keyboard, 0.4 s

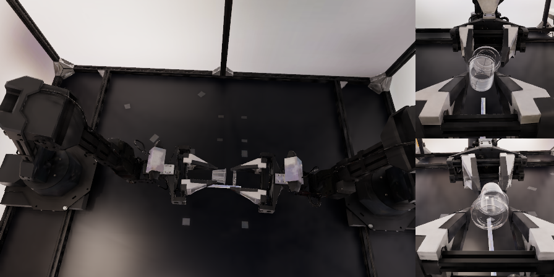R 73 672 197, -99 8 10, 10 0 99, 45. L 14 669 206, 100 3 -5, -5 1 -100, 30. Camera 782, 0 91 43, 100 0 0

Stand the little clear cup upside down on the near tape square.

R> d8 f15 s19 k1 q4 l15 x4 L> a22 f8 s21 i1 e3 j13 x10
